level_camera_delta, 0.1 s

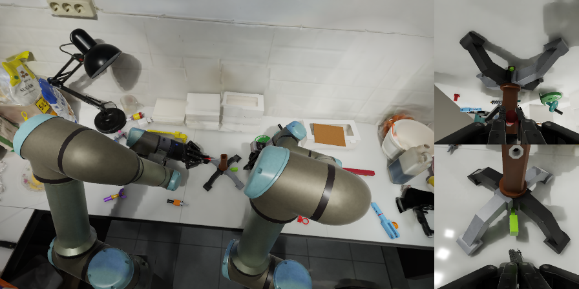R 154 1009 555, -50 87 -2, -4 0 100, 1. L -31 928 548, 87 50 0, -5 7 100, 14. Camera 1053, 1 83 56, 100 -2 0

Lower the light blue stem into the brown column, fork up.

R500500500500500500499 L497499500500500500486
